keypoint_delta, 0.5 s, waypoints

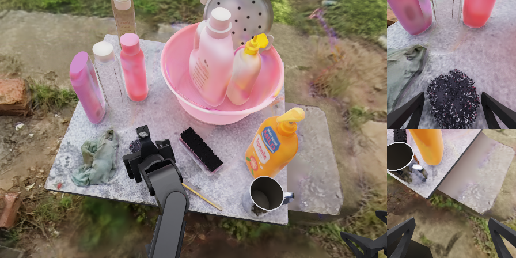R 400 551 104, -29 75 60, 90 1 43, 99. L -78 668 315, -37 59 72, 89 1 45, 76. Camera 690, 7 86 50, 100 -8 0

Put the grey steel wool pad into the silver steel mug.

R500500500 L498501500497501497505503500
